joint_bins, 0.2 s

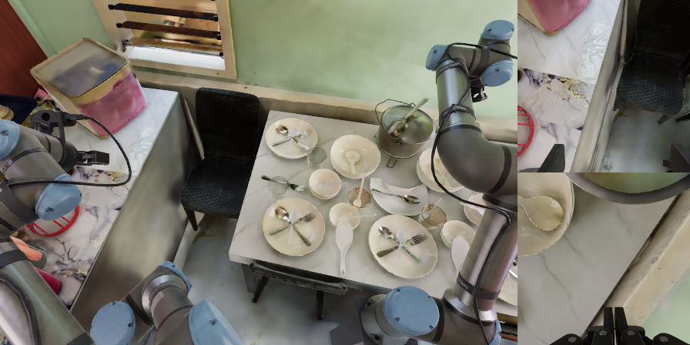R joints -108 -130 -50 -84 78 -124, 699 -808 253, 5 -20 -98, 97 26 0, 5. L joints -47 -53 -110 -84 72 40, 373 439 434, 49 2 -87, 0 -100 -2, 88. Camera -118 -6 1075, 56 -1 -83, -5 -100 -3

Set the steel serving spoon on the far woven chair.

135 129 129 126 133 112 71 128 128 128 128 128 128 255
